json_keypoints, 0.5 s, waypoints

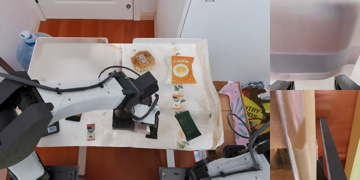R 62 -378 -95, 0 5 -100, -100 -1 0, 4. L 187 -15 13, 0 2 -100, -100 4 0, 50. Camera -24 -51 707, 42 1 -91, 1 -100 0
{"right": {"points": [62.1, -384.1, 25.0, 74.2, -377.9, -94.8, 50.5, -378.1, -94.8]}, "left": {"points": [187.1, -17.0, 133.1, 152.4, -13.5, 13.1, 222.1, -16.1, 13.1]}}

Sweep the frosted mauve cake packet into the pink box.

{"right": {"points": [66.6, -384.3, 31.4, 82.1, -382.4, -88.0, 62.1, -382.4, -88.9]}, "left": {"points": [191.1, -39.7, 137.1, 156.8, -39.1, 17.1, 225.6, -40.1, 17.1]}}
